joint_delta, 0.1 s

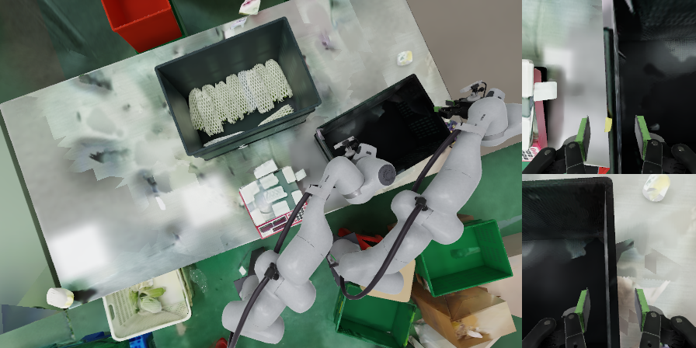R joints -40 47 -29 -60 53 109 -81, 536 -882 265, 51 7 -86, 12 -99 -1, 55. L joints -39 41 -28 -67 34 108 -75, 478 -347 262, 28 4 -96, 13 -99 0, 55. Camera 493 22 1355, 6 -2 -100, -37 -93 -1

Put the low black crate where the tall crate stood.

R503503500498499507499501 L500501501495501506497500
